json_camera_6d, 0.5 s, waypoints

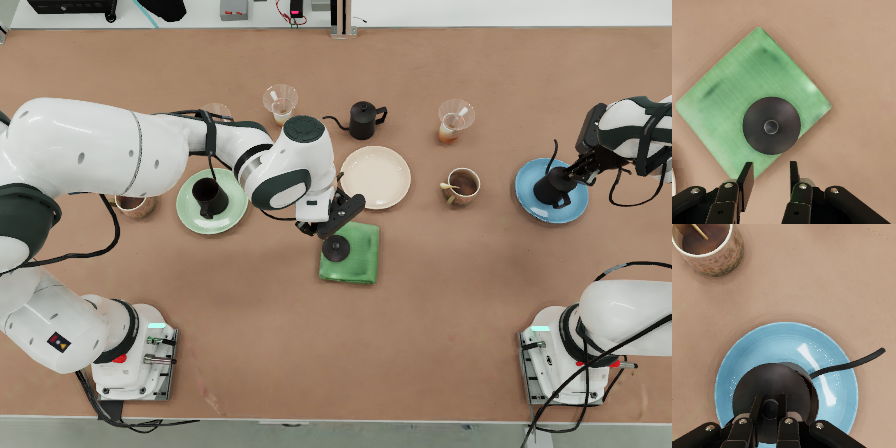R 589 -127 1011, -21 25 94, 47 -82 32, 16. L -27 9 982, 8 49 87, -75 60 -27, 34. Camera 1041, -1 -35 -94
{"right": {"position": [0.589, -0.127, 1.011], "rotation": [-0.860, -0.507, -0.053, 0.465, -0.824, 0.325], "gripper": 0.016}, "left": {"position": [-0.027, 0.009, 0.982], "rotation": [0.657, 0.630, -0.414, -0.750, 0.603, -0.272], "gripper": 0.034}}

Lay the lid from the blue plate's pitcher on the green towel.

{"right": {"position": [0.449, -0.070, 0.991], "rotation": [-0.970, -0.145, -0.196, 0.070, -0.935, 0.347], "gripper": 0.000}, "left": {"position": [-0.137, -0.127, 0.990], "rotation": [0.989, 0.083, 0.121, -0.046, 0.958, -0.284], "gripper": 0.034}}
